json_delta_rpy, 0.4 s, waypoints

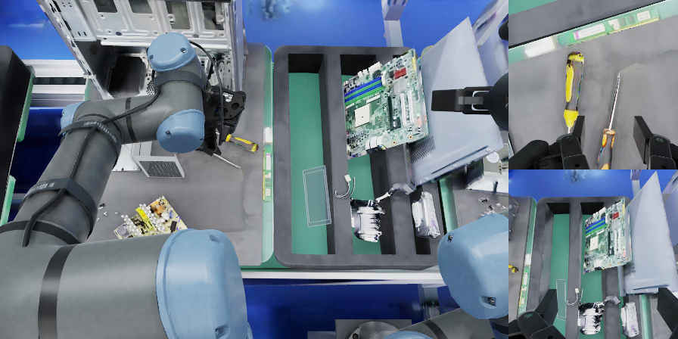R 373 -288 435, 48 1 -88, 0 -100 -2, 88. L 465 101 81, -11 -20 -97, -95 31 4, 46. Camera 73 22 985, 34 0 -94, 0 -100 0

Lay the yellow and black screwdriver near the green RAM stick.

{"left": {"position": {"x": 27.1, "y": -48.8, "z": -29.7}, "rotation": {"roll": 11.5, "pitch": -6.3, "yaw": -6.4}}}
